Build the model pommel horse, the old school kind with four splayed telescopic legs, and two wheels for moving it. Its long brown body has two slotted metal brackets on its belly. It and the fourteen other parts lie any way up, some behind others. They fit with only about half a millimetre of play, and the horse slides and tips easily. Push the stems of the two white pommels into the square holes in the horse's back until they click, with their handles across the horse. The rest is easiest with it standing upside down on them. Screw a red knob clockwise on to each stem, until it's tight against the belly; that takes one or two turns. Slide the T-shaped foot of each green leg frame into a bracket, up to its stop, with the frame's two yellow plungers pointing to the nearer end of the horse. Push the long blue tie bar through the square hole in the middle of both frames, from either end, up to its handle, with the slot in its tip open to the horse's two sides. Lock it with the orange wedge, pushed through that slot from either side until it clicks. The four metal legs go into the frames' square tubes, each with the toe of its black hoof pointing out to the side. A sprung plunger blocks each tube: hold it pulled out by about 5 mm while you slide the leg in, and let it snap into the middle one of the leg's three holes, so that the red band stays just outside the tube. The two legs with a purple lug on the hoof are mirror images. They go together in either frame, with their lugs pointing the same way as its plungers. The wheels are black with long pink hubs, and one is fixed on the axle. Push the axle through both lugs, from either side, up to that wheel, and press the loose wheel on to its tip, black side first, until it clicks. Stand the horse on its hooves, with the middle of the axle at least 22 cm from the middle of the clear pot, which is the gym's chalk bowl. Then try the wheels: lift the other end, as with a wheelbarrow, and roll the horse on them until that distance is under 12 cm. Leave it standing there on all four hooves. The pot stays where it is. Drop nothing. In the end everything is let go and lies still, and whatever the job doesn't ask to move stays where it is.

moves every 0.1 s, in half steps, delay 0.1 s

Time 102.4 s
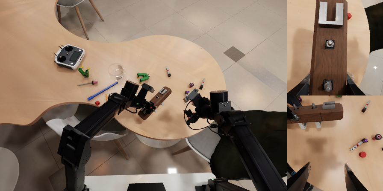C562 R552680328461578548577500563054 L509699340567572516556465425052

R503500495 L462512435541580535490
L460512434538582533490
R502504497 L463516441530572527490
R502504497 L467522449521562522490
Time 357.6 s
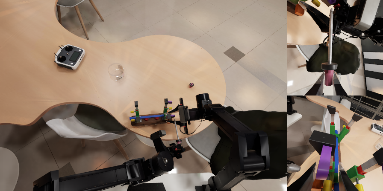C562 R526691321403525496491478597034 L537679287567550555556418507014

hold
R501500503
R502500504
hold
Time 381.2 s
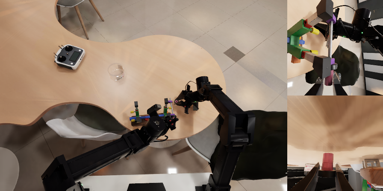C562 R543713354435574513479499402025 L534679315568550554556417507014

hold
hold
hold
R498504499
R498506499500498500490
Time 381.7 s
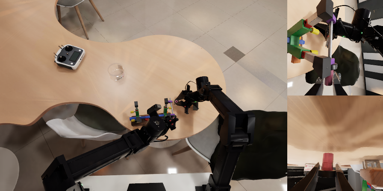C562 R543713354435574514479500402025 L534679315568550554556417507014

R497508501
R497510501498496499490
R497508501
R497506498
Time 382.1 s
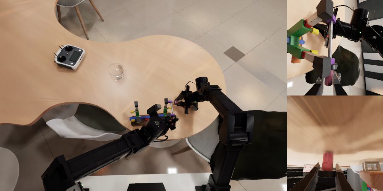C562 R543715354435575513480500402025 L534679315568550554556417507014

R498504499
hold
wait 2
R498502499499500497519
R498502499499500497519
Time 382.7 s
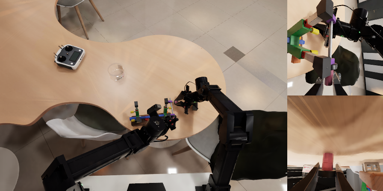C562 R542715354434575512481500402029 L534679315567550554556417507014

R500502500499500497514
hold
hold
hold
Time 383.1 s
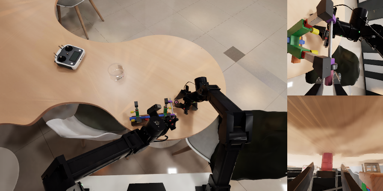C562 R542715354435575512481500402043 L534679315567550554556417507014

hold
R522474496
R543450493501500503500
R550444491503506509500
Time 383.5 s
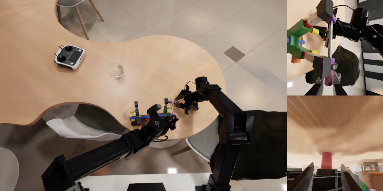C562 R546712353436576512481499402043 L534679315567550554556417507014

R540452488505510518500
R514474490504506515500
R499486497503500509500
R493490500
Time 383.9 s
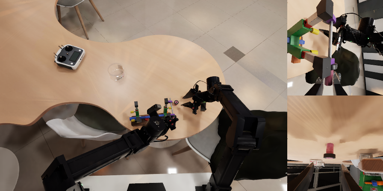C562 R552707352432571516476499403043 L534679315567550554556417507014

R493490500
R496492499
R496492499
R496494499
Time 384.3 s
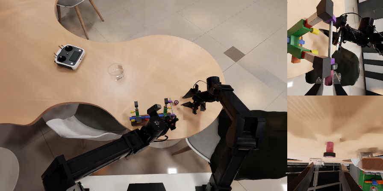C562 R552707352431571516476499403043 L534679315567550554556417507014

R497496501
R497496501
hold
hold
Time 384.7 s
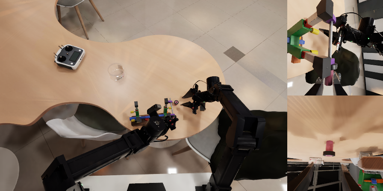C562 R551706352431570516477499403043 L534679315567550554556417507014

hold
hold
R488512504500506500500
R476524508500510500500
R472532510501510498500
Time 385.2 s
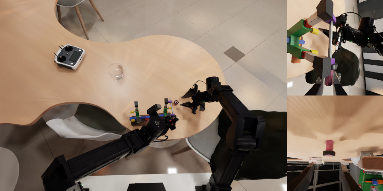C562 R549708352430569518475499403043 L534679315567550554556417507014

R477532513501512498500
R484528513499512497500
R486524510499510497500
R490522508499508497500
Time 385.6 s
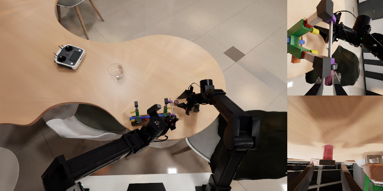C562 R544712353431569522470500404043 L534679315567550554556417507014

R493522507499508497500
R498516506499506497500
R503514502
R504512501
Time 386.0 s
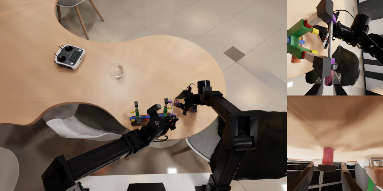C562 R542713354431569524468501405043 L534679315567550554556417507014

R504512501
R504512501
R504512501
R503510499
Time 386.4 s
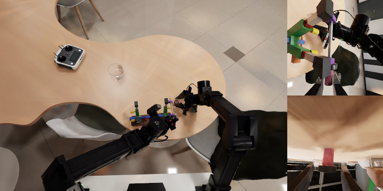C562 R543714354432569524468501405043 L534679315567550554556417507014

R503506499
hold
hold
hold
R500500500500500500472
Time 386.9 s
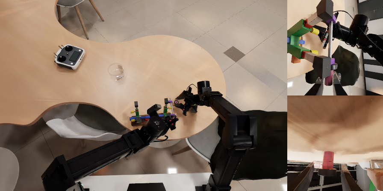C562 R543714354432570524467500405043 L534679315567550554556417507014

R500500500500500500472
R500500500500500500483
R500500500500500500490
R500500500500500500490
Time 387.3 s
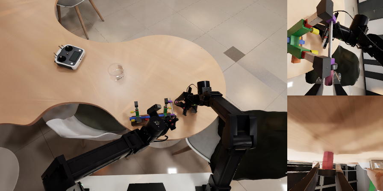C562 R543714354432570524467500405025 L534679315567550554556417507014

R500500500500500500490
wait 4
R502466489
R507430478
R503448492499500494490
R494488513496498488490
R493530510494498491490
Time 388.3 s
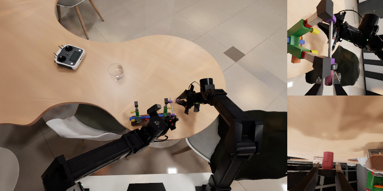C562 R543707354435572524467501406025 L534679315567550554556417507014

R496542499
R500526500
R501508503
R501498503
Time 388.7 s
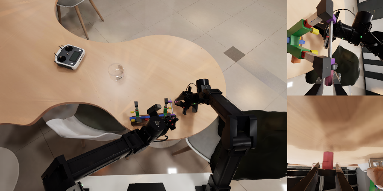C562 R543713354436574521467499405025 L534679315567550554556417507014

hold
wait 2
R500502500
R500508500501502498490
R500510500
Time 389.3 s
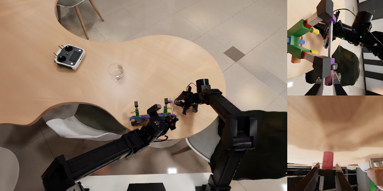C562 R543713354436574522467500405025 L534679315567550554556417507014

R499510502
R498504503
R497504501
hold
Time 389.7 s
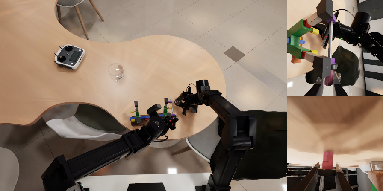C562 R543714354436574523467501406025 L534679315567550554556417507014

hold
hold
R498502499500500500519
R498502499500500500519
R500500500500500500514
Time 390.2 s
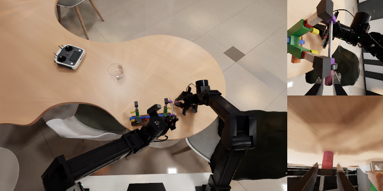C562 R543715354436574523467501406041 L534679315567550554556417507014

hold
hold
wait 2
R519476494
R540454488
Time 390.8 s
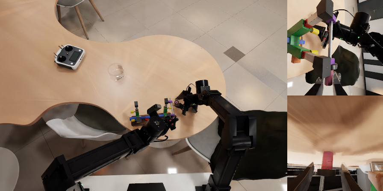C562 R543714353437574522467500406043 L534679315567550554556417507014

R549448485503498507500
R542454485505496513500
R521476487502494511500
R503486492503496507500
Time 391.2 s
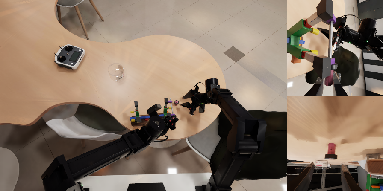C562 R552708352434572523466499406043 L534679315567550554556417507014

R495490497502496504500
R495490497
R497490498
R496490499
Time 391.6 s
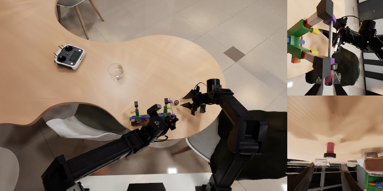C562 R552707351433571523467499406043 L534679315567550554556417507014

R497492501
R498494499
hold
hold
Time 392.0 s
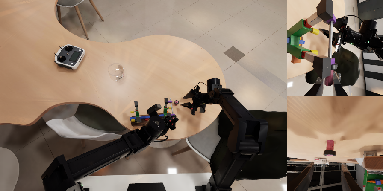C562 R551706351433570523468500405043 L534679315567550554556417507014

hold
hold
R488514504500502500500
R476528508
R471532514500506500500
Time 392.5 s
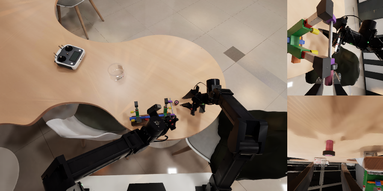C562 R550707351432570523468500405043 L534679315567550554556417507014

R475534515500508500500
R484530513499508497500
R487528513499506497500
R490524510
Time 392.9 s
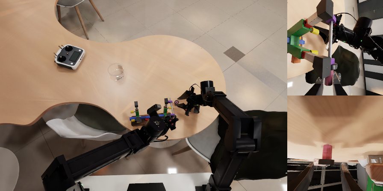C562 R544712353432569525466500406043 L534679315567550554556417507014

R492522509
R497516508
R501512506
R505510503
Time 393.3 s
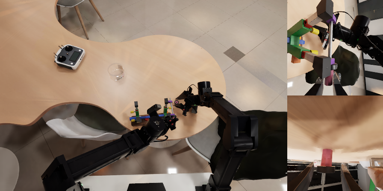C562 R543714354432569525466500406043 L534679315567550554556417507014

R505508503
R505508503
R505508503
R503508502
R502506501
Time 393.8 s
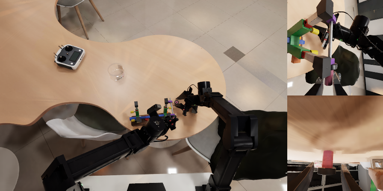C562 R543714354433570525465500406043 L534679315567550554556417507014

hold
hold
hold
R500500500500502500472
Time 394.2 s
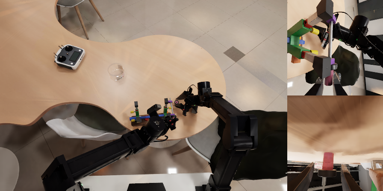C562 R543715354433570525464500407043 L534679315567550554556417507014

R500500500500500500472
R500498500500500500483
R499498502500500500490
R500498500500500500490
